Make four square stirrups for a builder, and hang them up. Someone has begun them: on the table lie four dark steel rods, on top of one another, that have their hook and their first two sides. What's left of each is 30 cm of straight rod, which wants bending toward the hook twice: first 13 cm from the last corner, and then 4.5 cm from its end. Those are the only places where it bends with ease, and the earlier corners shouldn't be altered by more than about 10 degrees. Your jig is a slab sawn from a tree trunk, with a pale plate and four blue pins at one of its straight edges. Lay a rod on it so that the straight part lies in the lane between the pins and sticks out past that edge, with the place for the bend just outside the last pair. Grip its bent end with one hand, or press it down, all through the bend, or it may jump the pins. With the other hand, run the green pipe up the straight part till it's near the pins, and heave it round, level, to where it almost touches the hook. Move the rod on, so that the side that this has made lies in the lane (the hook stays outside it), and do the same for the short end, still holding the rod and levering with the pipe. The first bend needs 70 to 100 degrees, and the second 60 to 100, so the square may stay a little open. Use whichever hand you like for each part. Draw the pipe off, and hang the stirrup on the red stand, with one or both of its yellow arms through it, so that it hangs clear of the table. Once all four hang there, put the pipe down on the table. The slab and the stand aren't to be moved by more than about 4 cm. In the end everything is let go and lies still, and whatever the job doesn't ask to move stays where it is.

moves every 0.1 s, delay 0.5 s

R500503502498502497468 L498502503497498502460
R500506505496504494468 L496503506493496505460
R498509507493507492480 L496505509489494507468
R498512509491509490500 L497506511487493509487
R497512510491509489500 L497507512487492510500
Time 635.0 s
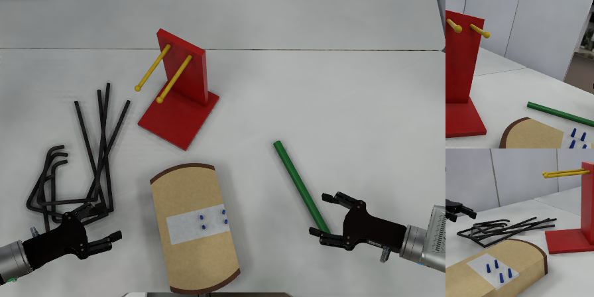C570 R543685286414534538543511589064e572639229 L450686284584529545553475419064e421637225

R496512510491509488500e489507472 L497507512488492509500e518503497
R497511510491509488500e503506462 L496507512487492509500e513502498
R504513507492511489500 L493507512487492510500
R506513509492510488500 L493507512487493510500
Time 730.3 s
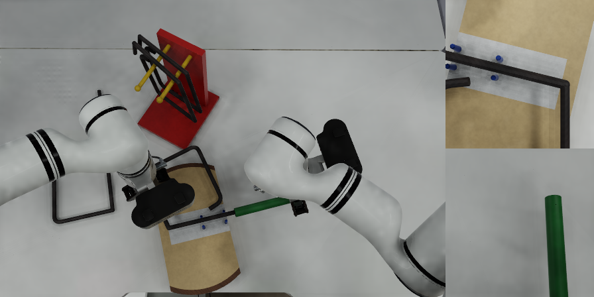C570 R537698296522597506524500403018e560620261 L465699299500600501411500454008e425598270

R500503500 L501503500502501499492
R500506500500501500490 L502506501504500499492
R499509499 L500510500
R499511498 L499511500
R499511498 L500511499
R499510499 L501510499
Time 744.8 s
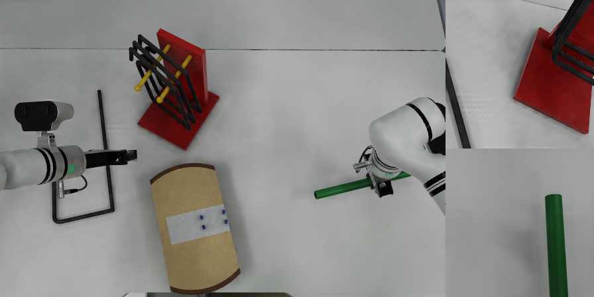C570 R579705306521598504523500403018e583619255 L451700319542584534591460487018e396608246

L495503493493498507500
L497503494494498506500
L494505491493495508500
L496504491493496508500
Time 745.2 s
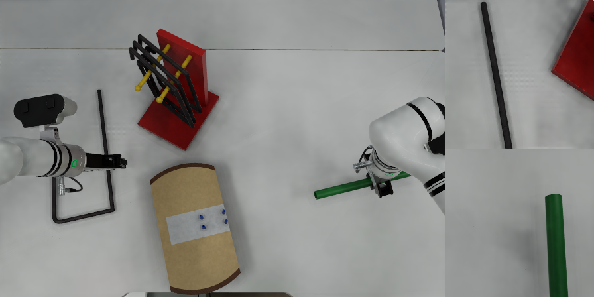C570 R579705306521598504523500403018e583619255 L446703315527593523596472501018e399603253

L499502495496499504500
L498502495497499503500
L497503493496498504500
L498503494496498504500
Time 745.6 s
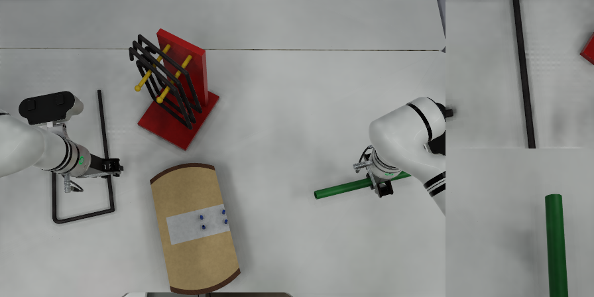C570 R579705306521598504523500403018e583619255 L442705311514598513598484510018e404601259

L498503495496498504500
L497503494496498504500
L499503494496498504500
L500502496497499502500
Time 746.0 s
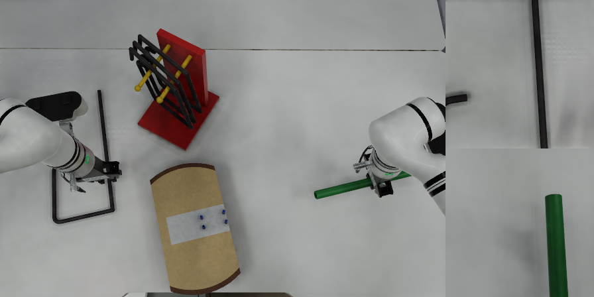C570 R579705306521598504523500403018e583619255 L440706309507600507599492515018e408600262

L502501498
hold
L502500499
hold
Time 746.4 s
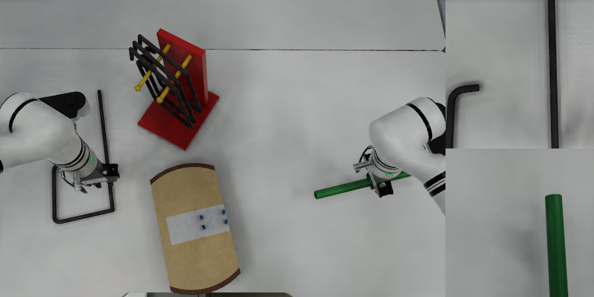C570 R579705306521598504523500403018e583619255 L439707307500600502598499518018e412600264

hold
L502509499
L502515499
L501516499
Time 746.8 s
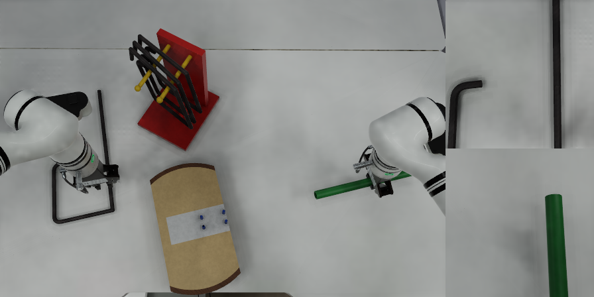C570 R579705306521598504523500403018e583619255 L439707306499600500598501519018e415601265

L499513499
L499511499
L499510499
L499509499
L498507499
L498507500500499500500
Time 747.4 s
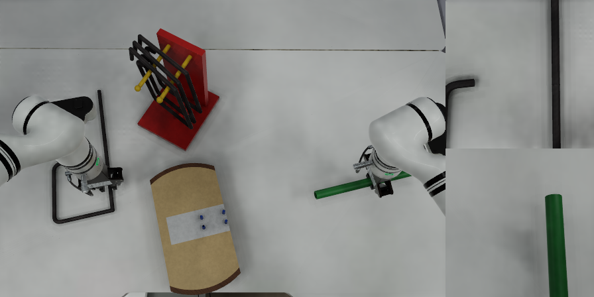C570 R579705306521598504523500403018e583619255 L440713306500600500598500519018e417604265

L498507500
L500506499
L500504499
L499502500
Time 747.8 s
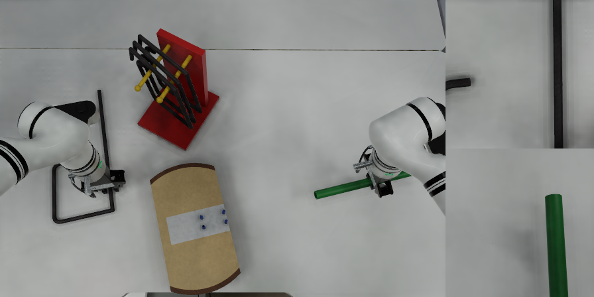C570 R579705306521598504523500403018e583619255 L440716306500600500598500519018e419606265

L499502500
L499502500
L499502500
L499502500
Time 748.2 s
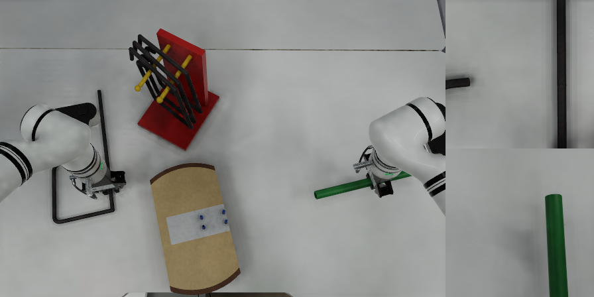C570 R579705306521598504523500403018e583619255 L440717306500600500598500520018e420607265

L499502500
L499502500
L499502500
L499502500
L499502500
L499502500
L499502500
L499502500501500500482
L499502500501500500482
L498501499500500500492
L498501499500500501492
L498501499500500501492
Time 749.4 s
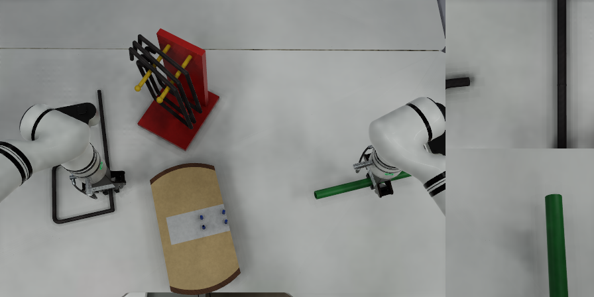C570 R579705306521598504523500403018e583619255 L440717306500600499598500520018e420607264

L498501499
L498501499
L498492493
L498482487
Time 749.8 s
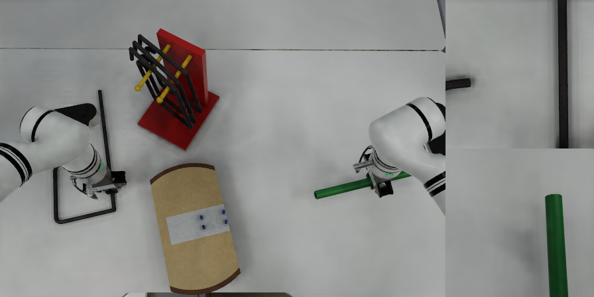C570 R579705306521598504523500403018e583619255 L440718306500600500598500520008e419607264

L498477481500507500492
L498478476501512501492
L502483472501515501492
L503487472500518501492
L505489471500519501492
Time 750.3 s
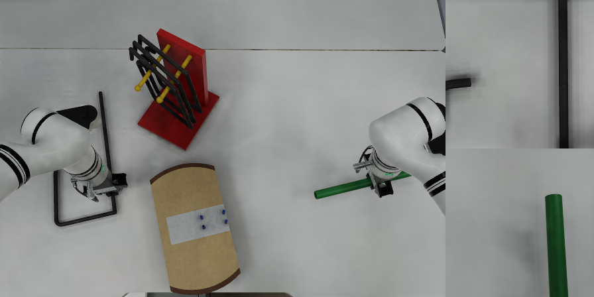C570 R579705306521598504523500403018e583619255 L441716303500600500598500520008e417606264

L506489471501519500492e487498491
L508489473501519500492e490500492
L508490475500518501492
L512491480500519500492
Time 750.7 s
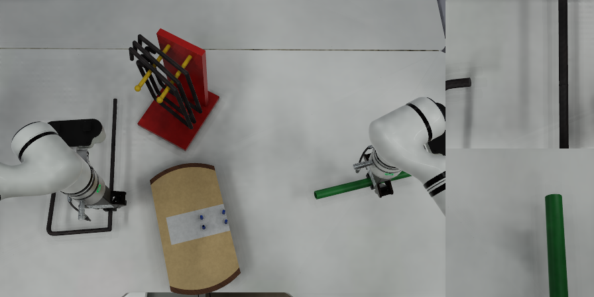C570 R579705306521598504523500403018e583619255 L443708293500600500600500501008e407600262

L515491485501520500492
L518491491501519500492
L520493493500520500492
L523494497500520500492e516504509
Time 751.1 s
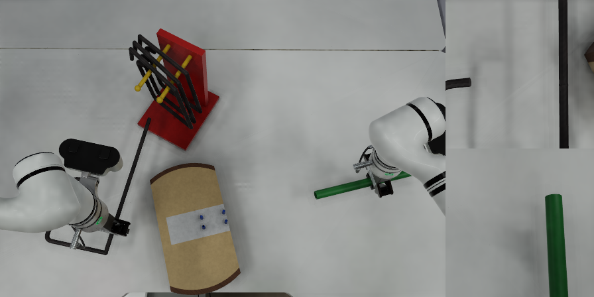C570 R579705306521598504523500403018e583619255 L447704280500600500596500473008e403598259

L525494499500519500492e518505509
L528495504501519499492
L529495507501519499492
L531496510500519500492
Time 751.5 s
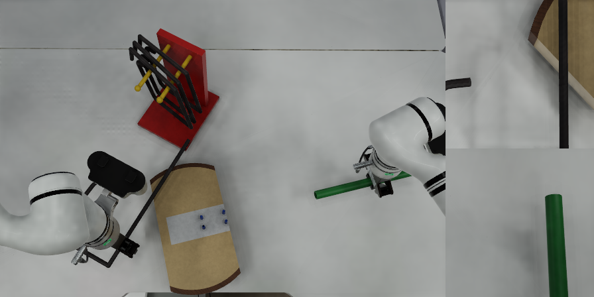C570 R579705306521598504523500403018e583619255 L454700274500600499583500444008e407598262

L531497512500519500492
L530497512501517499492
L527497510500514499492
L523498509500512499492
